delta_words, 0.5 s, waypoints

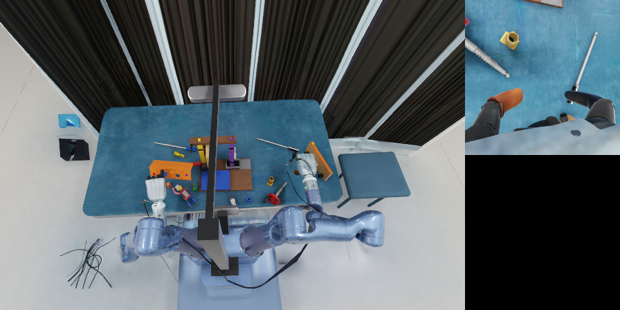R 289 1063 520, -30 88 36, -5 -39 92, 49, tips 1 96 120, -9 137 137, -13 79 74, -29 85 66, -47 88 59. L -339 1068 473, 9 48 87, 4 -88 47, 15, tips -3 104 108, 14 121 132, 23 76 91, 36 82 76, 55 87 71. Camera 1265, -1 88 48, 100 1 0

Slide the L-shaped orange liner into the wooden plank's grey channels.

R right 0 open 7t500500500i500500500r500500500 L right 74 up 5 near 23 tipaway 5 cw 9 tipleft 32 close 15t500500500i500500500
